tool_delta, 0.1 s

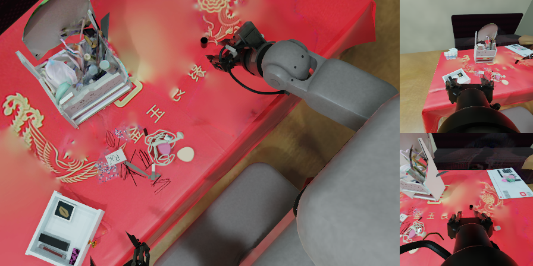R 35 1256 495, -47 78 41, 66 1 75, 44. L -194 1174 21, -48 60 64, 80 2 59, 88. Camera 1353, 0 98 22, 100 0 0

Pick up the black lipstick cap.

R508518527497495501501
